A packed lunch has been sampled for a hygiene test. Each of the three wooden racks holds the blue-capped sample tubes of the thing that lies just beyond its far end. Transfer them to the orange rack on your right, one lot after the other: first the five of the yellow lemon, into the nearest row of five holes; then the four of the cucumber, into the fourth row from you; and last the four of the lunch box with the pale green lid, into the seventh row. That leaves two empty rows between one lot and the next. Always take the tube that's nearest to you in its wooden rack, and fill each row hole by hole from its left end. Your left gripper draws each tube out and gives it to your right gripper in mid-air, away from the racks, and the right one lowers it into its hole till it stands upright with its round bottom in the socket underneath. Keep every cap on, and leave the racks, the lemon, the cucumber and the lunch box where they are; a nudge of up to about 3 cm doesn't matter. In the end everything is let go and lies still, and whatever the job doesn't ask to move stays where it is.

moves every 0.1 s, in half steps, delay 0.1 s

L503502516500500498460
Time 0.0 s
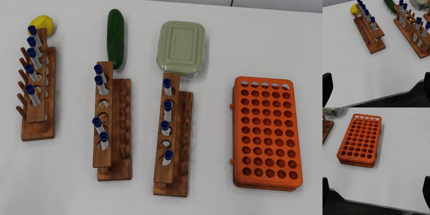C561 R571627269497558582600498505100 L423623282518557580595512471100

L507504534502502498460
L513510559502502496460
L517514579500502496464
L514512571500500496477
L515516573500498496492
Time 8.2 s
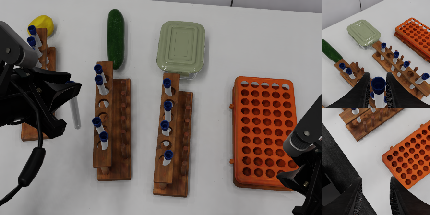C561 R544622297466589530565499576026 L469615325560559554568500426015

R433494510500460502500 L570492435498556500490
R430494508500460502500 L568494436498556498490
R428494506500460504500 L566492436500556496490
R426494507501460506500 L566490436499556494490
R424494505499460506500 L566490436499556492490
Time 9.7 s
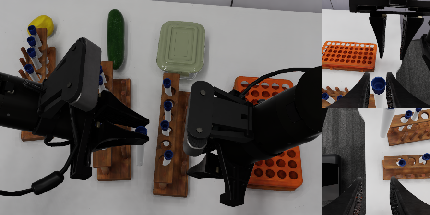C561 R511621300450587504513503599026 L496611305585552501501502400015

R476498502 L517492470495516492490
R480498504 L514492473495514494490
R480496506 L512492475495514494490
R481496508 L512490475495514494490
R485498507 L512492475495512494490
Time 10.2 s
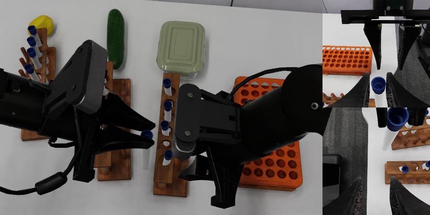C561 R508621299450587502510503599026 L498611304586550497496501400015

R489498509 L510492477495510494490
R493498509 L506492479496510496490
R493498509 L506494479496508496490
R493498509 L504494480496508496490
R493498509 L504494480496508496490
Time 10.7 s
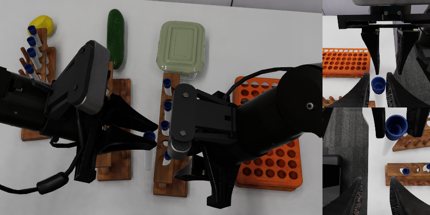C561 R507621299450586502510503599026 L499611303587550496494501400015

R495498509 L503496484498506496490
R496498504 L503498488
L501500494
hold
hold
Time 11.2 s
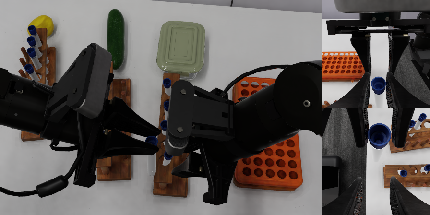C561 R506621300449586503511503599026 L499610301587548493491500400015

hold
hold
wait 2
R488502501498502500500
R476502502496506500500
R468500505496504500500
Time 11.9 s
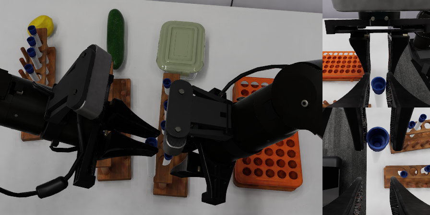C561 R505621300449586503511504599026 L499610301587548492491500400015

R466500505
R470500505
R474502504
R482502504
R490502503
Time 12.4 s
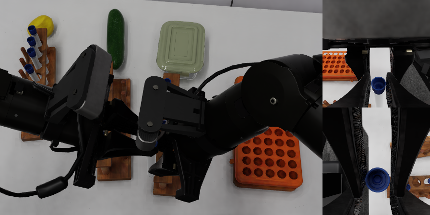C561 R498621300449586501512506599026 L499610301587548492491500400015

R496500504502502498481
R500500504502500498481
R502500502502500498488
R502500502500500500488
R502500502500500500488
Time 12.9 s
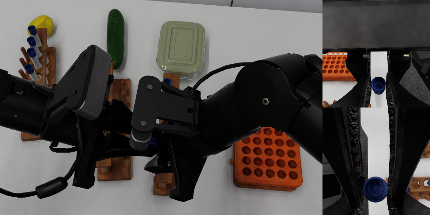C561 R497621301449586502513505599020 L499610300587548492491500400014

L498498502500500500516
L498498502500500500516
L496498502500500502514
L496498502500498502513
R512500499 L486502505500492504513
R522500498 L477504510501484506513
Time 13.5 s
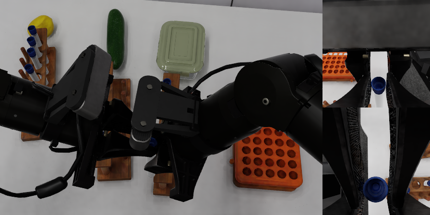C561 R497621301449586502513505599021 L499610300587548492491500400015

R542502500500502498490 L460512520499472512513
R563504504500506496490 L447522531499460516513
R587508510499512494490 L432532544498450518513
R598508517501514492495 L428540549498448520500
R579506507500508496495 L434536550497450516500
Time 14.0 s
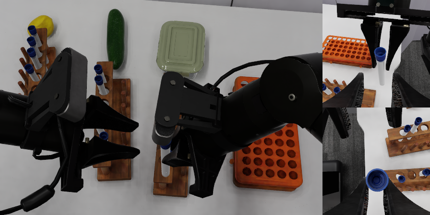C561 R505621303449586504516505599012 L491612303584554509511499401028

R573506503 L436534550497450514500
R573508505500504498490 L436534552497448510500
R569508506500504498490 L434534552499448510500
R565508506500506500490 L433534554501448508500
R563508506500508500490 L431534556501448506500
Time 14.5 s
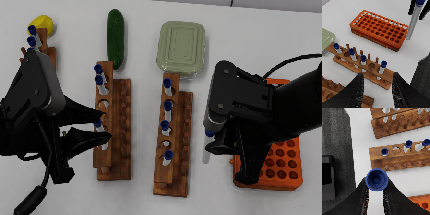C561 R520622308451587510523502597012 L479619312572561533543498410028

R563512508500508500490 L431534558502448504500
R561516509500506500490 L429532559502448504500
R557522509498504500490 L427532559504448502500
R555526509498504500490 L425532561504448502500
R534518501 L448522545504464502500
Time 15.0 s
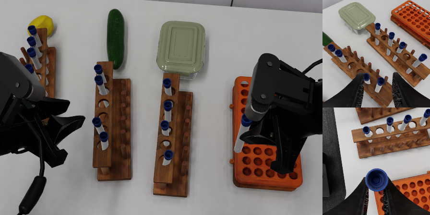C561 R533625313453587515529499596012 L465627321555563554571498430028

R528528501494500503490 L448520547506466501500
R528538503490500503490 L442528551506462501500
R524536500490500503490 L448528545504468502500
R518540496492500501490 L446532547506468501500
R512544497494502503490 L443534553506466501500
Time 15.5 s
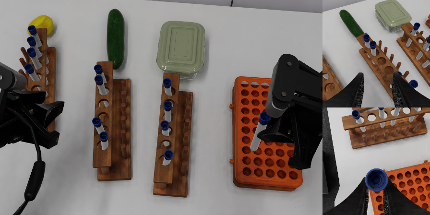C561 R540630315454588514531501595012 L455632329541562567586499449028

R510544497 L443534553506468501500
R506546497 L441534556506468499500
R502548496 L439536558508470501500
R500550496 L435540560508470501500
R500536496 L456526544508482501500
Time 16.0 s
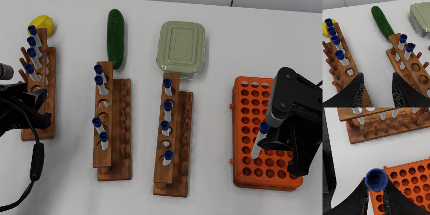C561 R541638315454588512531503595012 L443640339524561576595499470028

R500534496 L462526546508486499500
R499534494 L464526547508488499500
R499536492 L462530550508488499500
R499534492 L468524545508490501500
R499526492 L477516536508494501500
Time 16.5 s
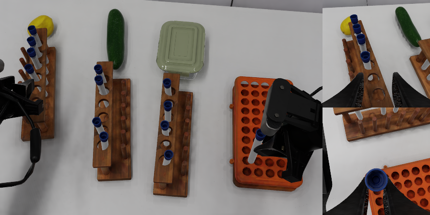C561 R541644315454588513531503595012 L435646347515559580598499482028

R499522494 L487508535508498501500
R499520492 L493504535508500499500
R499518492 L497504532506500499500
R499518492 L499504528
R499516492 L500502526
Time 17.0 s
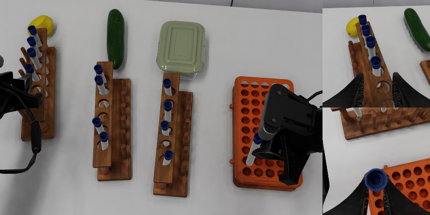C561 R541648316454588513531502595012 L432650352513557581599499484028

R499516492 L500502526506502501500
R499516490 L502502526506502501500
R499514490 L502500524
R499512490 L502498518
R499508490 L499496514
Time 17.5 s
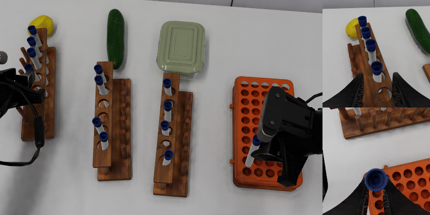C561 R541649316454588513531502595012 L432651355513557581599500485028

R499508490 L499496510
R499508490 L499496510
R499508490 L501496510
R499506494 L501496510
L501496508
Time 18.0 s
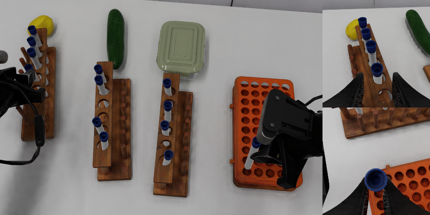C561 R541650315453587512531503595012 L432651356513556581599500484028

L501496506
L500498502
hold
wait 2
R504508500 L498504502500498498500
R508518499 L499508506499496494500
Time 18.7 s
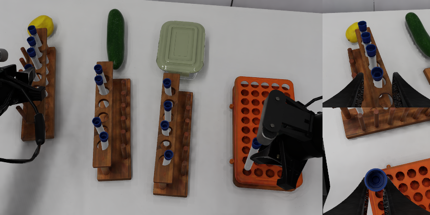C561 R541651315453587512531504595012 L432651357513555582599500484028

R508522499 L499510512499494492500
R504524500 L499510516499494490500
R502528500 L502510518499496494500
R500532500 L502510518
R500540500 L503508516
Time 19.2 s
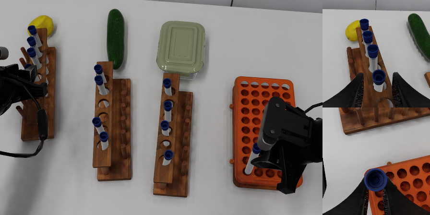C561 R542656314453587512531504595012 L432653359513555582599496487028

R500544502 L503506514
R500540502 L501502508502500500494
R498534502 L500500504502500500494
R498524502502500502508 L500498502500500500482
R500516500 L500500500500500500485
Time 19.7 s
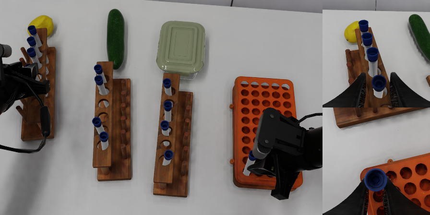C561 R542664314453587512532504595012 L433654361513555582599496487019

R500508500502500500514 L500500500500500500494
R500502500502500500508 L500500500500500500494
L500500500498500500494
hold
hold
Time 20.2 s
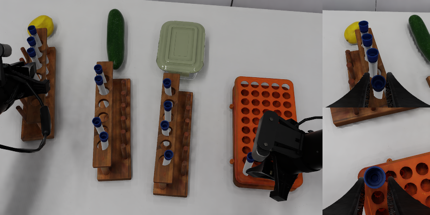C561 R543665315453587514532503595020 L433654361513555583599496487015

hold
hold
R498500498500498500505 L500494498
R500498498500498500505 L500484498
R504490498 L500460498
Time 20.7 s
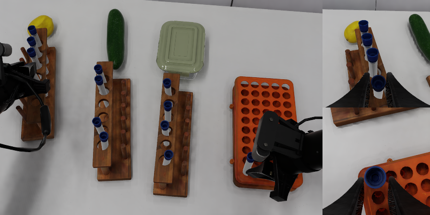C561 R543665315453587514532503595023 L433654361513556582599496487015

R508482495 L500434500
R512470495 L500414500
R513460493 L500408500
R512460495 L500422498
R510450497 L509420489506502499490
